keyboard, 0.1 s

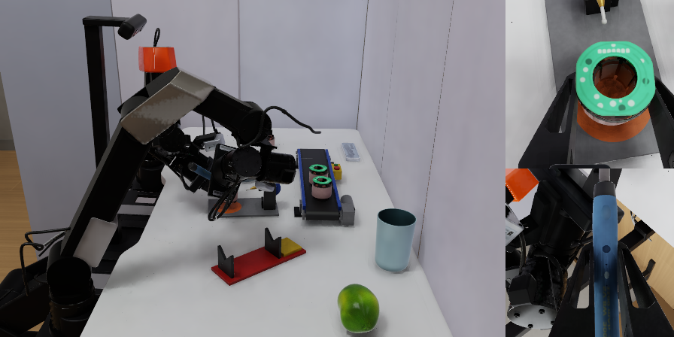R -84 452 997, -36 52 77, -14 79 -60, 15. L -58 529 1089, 80 59 -8, -11 1 -99, 43. Camera 573, 0 40 92, 100 0 0

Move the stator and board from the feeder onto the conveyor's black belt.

R> x15 L> f4 x11
